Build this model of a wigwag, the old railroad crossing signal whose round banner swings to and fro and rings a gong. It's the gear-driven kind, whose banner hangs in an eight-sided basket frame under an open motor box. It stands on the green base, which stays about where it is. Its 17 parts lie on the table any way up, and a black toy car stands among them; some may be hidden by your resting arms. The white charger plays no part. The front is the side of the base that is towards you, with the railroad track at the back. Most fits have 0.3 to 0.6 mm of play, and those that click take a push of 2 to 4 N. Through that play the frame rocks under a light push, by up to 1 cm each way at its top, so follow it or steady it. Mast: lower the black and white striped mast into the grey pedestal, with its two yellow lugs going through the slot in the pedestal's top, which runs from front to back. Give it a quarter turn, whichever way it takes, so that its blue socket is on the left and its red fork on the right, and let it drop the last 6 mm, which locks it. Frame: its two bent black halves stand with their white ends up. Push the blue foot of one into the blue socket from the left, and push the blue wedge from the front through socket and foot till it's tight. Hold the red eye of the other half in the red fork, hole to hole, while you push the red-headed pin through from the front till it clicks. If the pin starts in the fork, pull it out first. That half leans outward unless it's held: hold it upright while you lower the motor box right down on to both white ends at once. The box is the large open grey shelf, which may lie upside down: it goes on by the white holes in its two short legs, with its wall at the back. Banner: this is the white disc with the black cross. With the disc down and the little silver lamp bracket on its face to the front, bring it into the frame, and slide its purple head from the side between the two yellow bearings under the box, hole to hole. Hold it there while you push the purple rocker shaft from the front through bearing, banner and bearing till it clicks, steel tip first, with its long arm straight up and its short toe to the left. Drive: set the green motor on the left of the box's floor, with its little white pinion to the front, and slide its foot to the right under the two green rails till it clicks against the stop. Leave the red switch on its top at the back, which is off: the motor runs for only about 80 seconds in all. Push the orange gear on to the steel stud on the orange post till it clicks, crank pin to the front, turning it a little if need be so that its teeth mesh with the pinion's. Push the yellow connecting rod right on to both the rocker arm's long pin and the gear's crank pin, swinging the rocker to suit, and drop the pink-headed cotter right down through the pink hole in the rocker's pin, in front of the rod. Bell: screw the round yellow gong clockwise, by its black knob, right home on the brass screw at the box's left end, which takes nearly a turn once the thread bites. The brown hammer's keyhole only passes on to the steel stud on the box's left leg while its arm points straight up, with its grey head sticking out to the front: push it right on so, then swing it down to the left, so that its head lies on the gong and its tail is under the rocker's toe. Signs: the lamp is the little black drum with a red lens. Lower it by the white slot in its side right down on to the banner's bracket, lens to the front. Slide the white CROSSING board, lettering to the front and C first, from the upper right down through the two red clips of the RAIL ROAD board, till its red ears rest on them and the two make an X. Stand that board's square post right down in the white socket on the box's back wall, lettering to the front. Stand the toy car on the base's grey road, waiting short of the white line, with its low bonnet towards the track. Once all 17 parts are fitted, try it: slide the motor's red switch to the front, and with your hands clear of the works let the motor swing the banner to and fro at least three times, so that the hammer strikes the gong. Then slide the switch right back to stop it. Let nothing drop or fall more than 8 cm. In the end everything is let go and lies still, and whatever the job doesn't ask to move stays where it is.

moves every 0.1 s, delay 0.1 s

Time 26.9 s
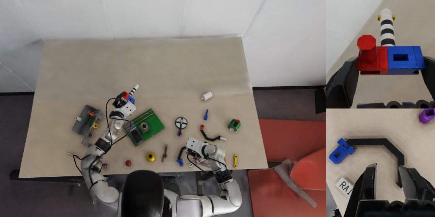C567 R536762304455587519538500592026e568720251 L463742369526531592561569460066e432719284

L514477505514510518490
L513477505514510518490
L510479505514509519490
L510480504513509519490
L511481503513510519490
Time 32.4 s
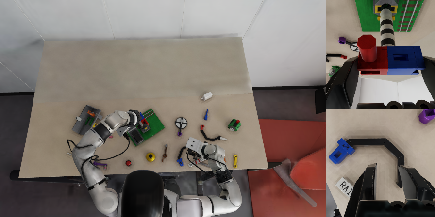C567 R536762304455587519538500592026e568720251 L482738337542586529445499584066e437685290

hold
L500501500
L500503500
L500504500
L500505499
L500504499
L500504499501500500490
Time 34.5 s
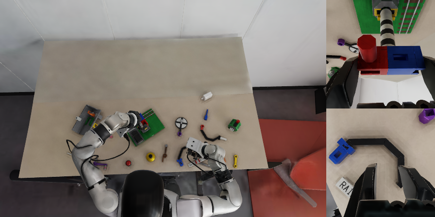C567 R536762304455587519538500592026e568720251 L481740337543585530445498583066e436686290

L501503500
L501503500
L500504500
L501504500
L501504500
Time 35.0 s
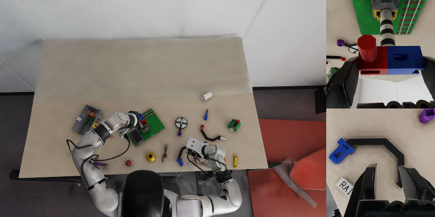C567 R536762304455587519538500592026e568720251 L481741337543585530445499583066e436687290

L500503500
L500503500
L500503500
L500504500
L500504500
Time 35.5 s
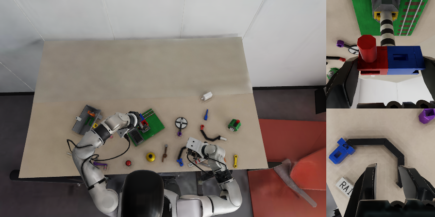C567 R536762304455587519538500592026e568720251 L482742337543585530445499583066e436687290

L501505500
L501507500
L501508500
L501508500
L501508500
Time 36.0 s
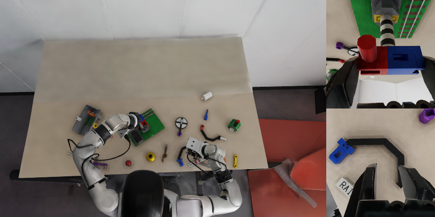C567 R536762304455587519538500592026e568720251 L481744337543585530444499583066e436688290

L501509500
L501508500
L501506500
L500505500
L501505500
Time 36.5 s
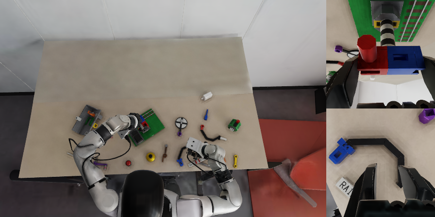C567 R536762304455587519538500592026e568720251 L482747337543585530444499583066e436690290

L501505500
L501505500
L500505500
L500505500
L500503500
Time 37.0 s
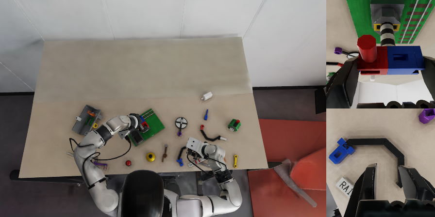C567 R536762304455587519538500592026e568720251 L482749337543585530444499583066e436691291

L500502500
hold
hold
hold
hold
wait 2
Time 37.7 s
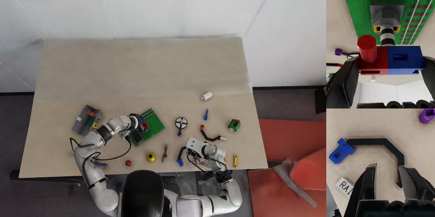C567 R536762304455587519538500592026e568720251 L482749337543585530445498583066e436691291

L499500500500492500490
L499500500500484500490
L499500499499478499490
L499500499499476499490
L498499499499475499490
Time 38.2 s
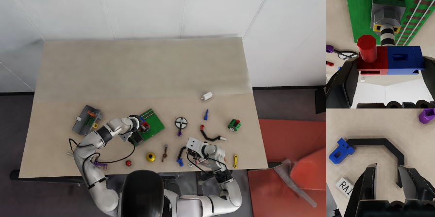C567 R536762304455587519538500592026e568720251 L481749337535585538429498570066e435692291

L498499499499476499490
L499499498499476499490
L499499498499476499490
L499499498499476499490
L499499498499476499490
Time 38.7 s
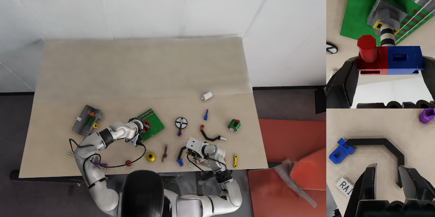C567 R536762304455587519538500592026e568720251 L480749337520585548409498541066e436694291

L499499499499476499490
L499499499499476498490
L499499499499476498490
L499499498499476498490
L500499498499476499490
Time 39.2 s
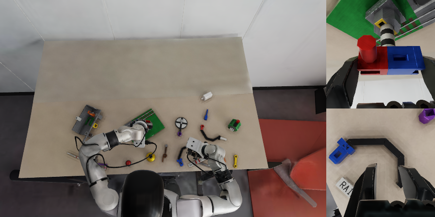C567 R536762304455587519538500592026e568720251 L480749337504585552401498510066e439697293

L500499499500476498490e512512505
L499498499500476498490e513511505
L499498499500476498490
L499498499500476499490
L499498500500476498490
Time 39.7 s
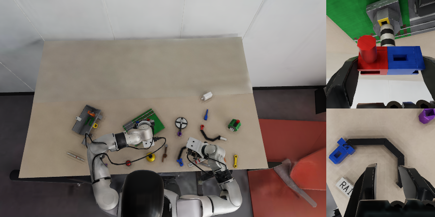C567 R536762304455587519538500592026e568720251 L479749337485585551403498474066e445701295

L499498500500476498490
L499499500500477498490e521493504
L499499500500485498490e514491502
L499499500500493499490
hold
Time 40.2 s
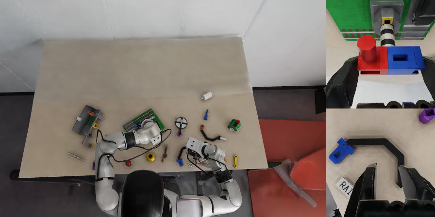C567 R536762304455587519538500592026e568720251 L479749336471585543416499446066e453700296

hold
L501498500
L501498500
hold
hold
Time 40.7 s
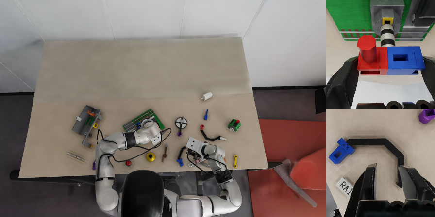C567 R536762304455587519538500592026e568720251 L479749336471585543417499445066e453700296

L501499500500501500514
L501499500500501500508
L500499500500500500506
hold
hold
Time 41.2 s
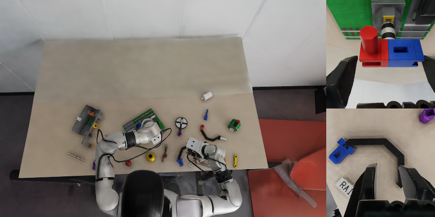C567 R536762304455587519538500592026e568720251 L479748336471585544416500445074e453699296

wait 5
R507492503 L502492495
R513484505 L505483491500500499500
R516493510500500502500 L502476488502501496500
R515506513 L499476488502502493500e483477496
R510510509 L490479490503503488500e470478491
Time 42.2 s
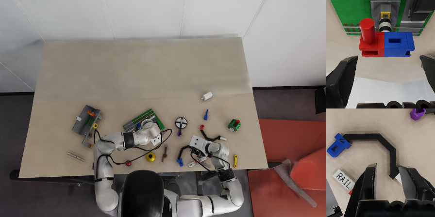C567 R540760306454587519539500592026e569718252 L479743334473585545417502445074e450697295

R505507503 L485484491504504485500
R501502500 L478490491504504483500
L481488492506506481500
L481485493506507480500
L481482493507507479500
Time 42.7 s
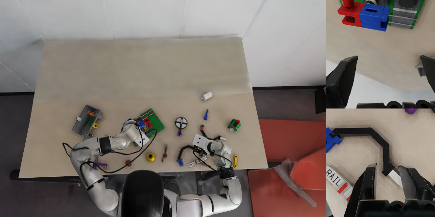C567 R542762307454587519539501592026e568719253 L466735331497586551420529447074e429691285

L482481493507508479500
L482480492507508479500
L485481493506508481500
L487483494505507483500
L490486496503505486500
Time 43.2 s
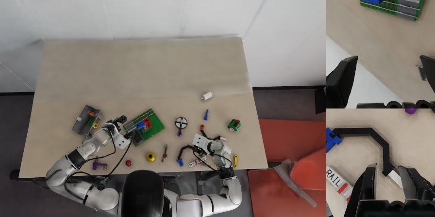C567 R542762307454587519538501592026e568719253 L455727329525577558429556456074e415689267

L494491497502503491500
L496493498501503492500
L494495498501502493500
L492495498501501493500
L494495498501501494500
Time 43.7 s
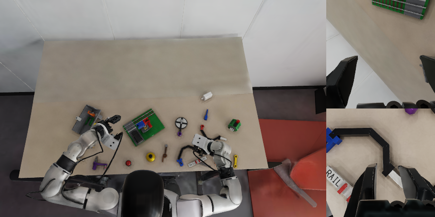C567 R542762307454587519538501592026e568719253 L452723329535572560435565460074e413688260

L495496498500501494500
L494497498500501494500
L494497498500500494500
L495498499500500495500
L497501499499500497500
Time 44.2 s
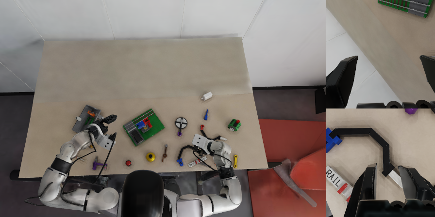C567 R542762307454587519538501592026e568719253 L449720328540568561439570463074e413687257

L498503499
L499503499
L499503499
L499503499
L499503499
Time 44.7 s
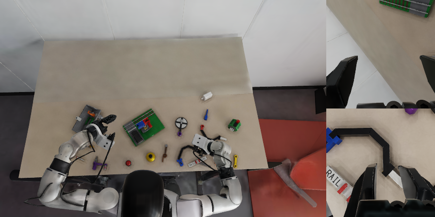C567 R542762307454587519538501592026e568719253 L449720328541568561439570463074e413687257

L499502500
hold
hold
hold
hold
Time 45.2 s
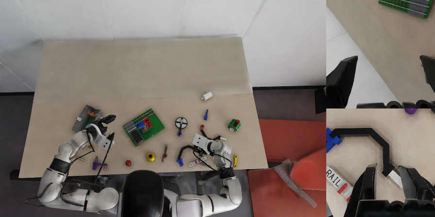C567 R542762307454587519538501592026e568719253 L449720328541568560440570462074e413687257

R498503501
R497505501
R497506501
R498507502
R497507502
R498506501
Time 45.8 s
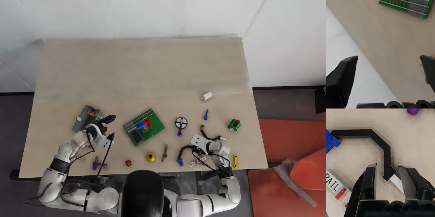C567 R540764308453587518538501592026e567720254 L449720328541568560440570462074e413687257

R498506501501500500500
R497507502
R497506501
R498506501
R498506501
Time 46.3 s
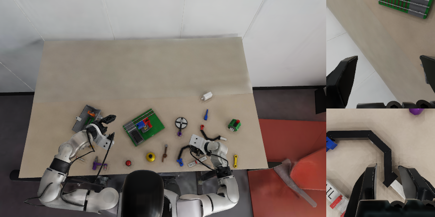C567 R539767308453586519538501592026e566722254 L449720328541568560440570462074e413687257

R498506501
R498505501
R498503501
R499502501
hold
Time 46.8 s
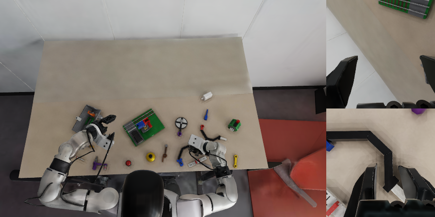C567 R538769309453586519538500592026e566723255 L449720328541568560440570462074e413687257

hold
hold
hold
R499501500501500500474
R499500500500500500474
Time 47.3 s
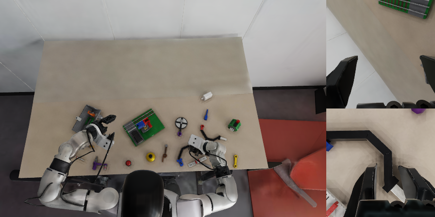C567 R538769309453586519538500592012e566723255 L449720328541568560440570462074e413687257

R499500500500500500488
R500501499499500500491
R500500499500500500491
R500500499500500500491
hold
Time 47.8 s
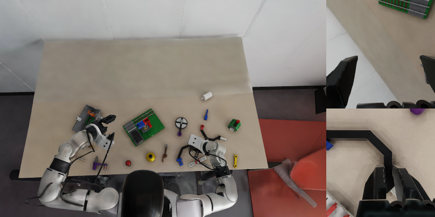C567 R538769309454586520538500592010e566723255 L449720328541568560440570462074e413687257

hold
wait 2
R499489500501499499491
R497478500502498499491
R489469501506495499491
R483466502509493499491
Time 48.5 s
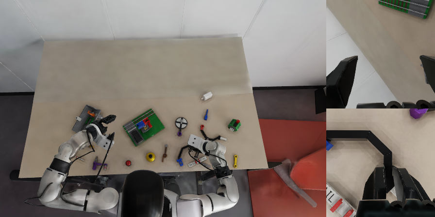C567 R538765308455587520537498593010e566722254 L449720328541568560440570462074e413687257

R476466503513490497491
R473467504516488496491
R470469504518487496491
R471471504519487495491
R471473505519486495491
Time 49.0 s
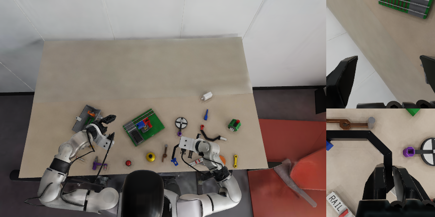C567 R525751309454584530518475595010e567719256 L449720328541568560440570462074e413687257

R471475504518486494491
R471478503518486494491
R470480502518487494491
R470482502517487495491
R470483502517487495491
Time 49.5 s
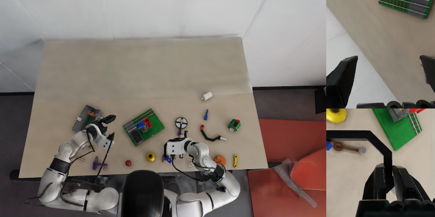C567 R514742311454579541497452588010e566717261 L449720328541568560440570462074e413687257

R470485503517487495491
R470485503518487495491
R470486503518487495491
R470487503517487495491
R470489503518486495491
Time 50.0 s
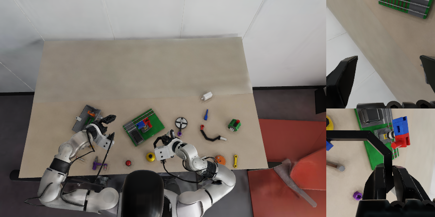C567 R500734312450569552474431567010e562716270 L449720328541568560440570462074e413687257

R470490503518486494491
R470491502518486494491
R469491503518487495491
R470493504518487495491
R469493504519487495491
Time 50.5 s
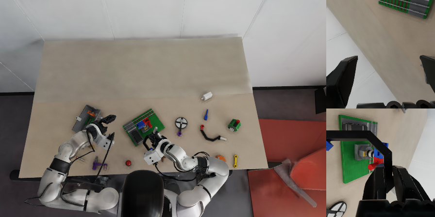C567 R486730313443560556456420540010e556714278 L449720328541568560440570462074e413687257

R470494504519487495491
R469494504519486495491
R469496504519486495491
R468496504519486495491
R469498503519487495491
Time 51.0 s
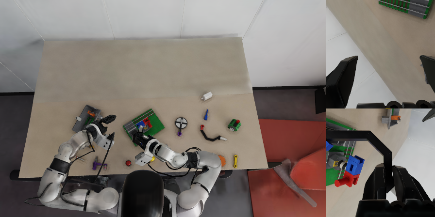C567 R473729315435550558444418508010e548713284 L449720328541568560440570462074e413687257

R469498503519487495491
R470499503519487495491
R473500504517488495491
R480500503513491497491
R484500504512492497491
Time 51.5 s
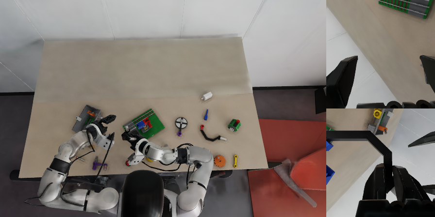C567 R462730316428542556439424479010e541712288 L449720328541568560440570462074e413687257

R486499505511492498491
R486499505511492498491
R491498503507495499491
R496497504506497500491
R500495506505497500491
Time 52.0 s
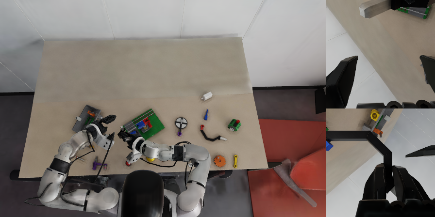C567 R458731318425539554439428467010e539711289 L449720328541568560440570462074e413687257

R502495508505497500491
R503496508505497500491
R501496506504498500491
R499496504503499500491
R498495503
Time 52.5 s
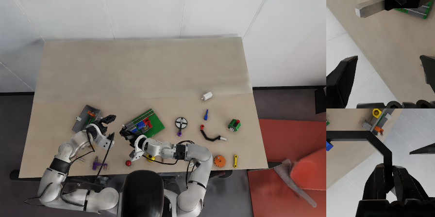C567 R460731320424538553439430463010e541710288 L449720328541568560440570462074e413687257

R498494502
R498494501
R498493502
R498494501
R498495501
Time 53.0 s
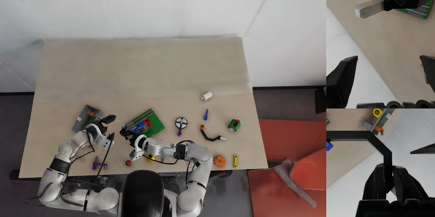C567 R460731321424537553439431462010e541710289 L449720328541568560440570462074e413687257

R498497501
R499497501
R499498501
hold
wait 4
R501500500
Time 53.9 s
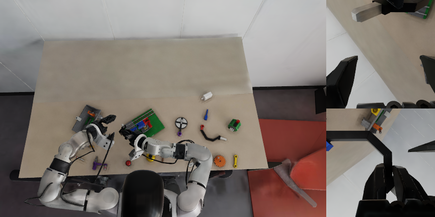C567 R459730321424536553439431461010e541709289 L449720328541568560440570462074e413687257

R502499501500499500491
R503499501499498500491
R504500502
R503501502
R503501501
R502501501
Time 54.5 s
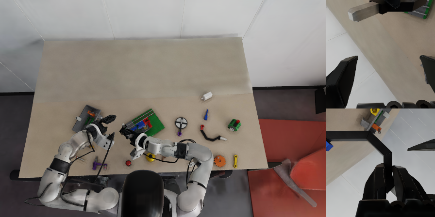C567 R460730321423536552440431460010e541709289 L449720328541568560440570462074e413687257

R502501501
hold
hold
hold
R502501501
hold
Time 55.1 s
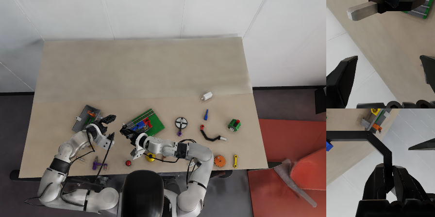C567 R461730322423537552440431460010e542709288 L449720328541568560440570462074e413687257

hold
R501501500
R502501501
R502501501
R502500501
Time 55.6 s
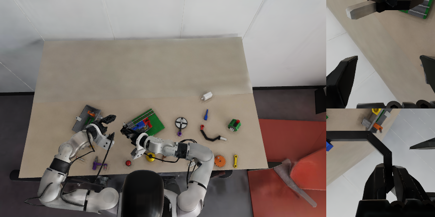C567 R461730322423537552440431460010e542709288 L449720328541568560440570462074e413687257

R503500502
R504501503
R503501503
R502501502
R502501502
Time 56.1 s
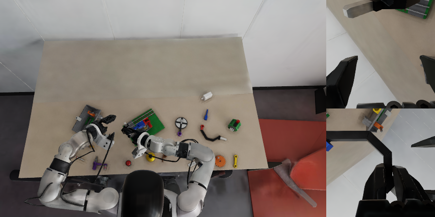C567 R462730323423537552440430460010e543708288 L449720328541568560440570462074e413687257

R502500501
R503500502
R503501502
R503501503
R505501504
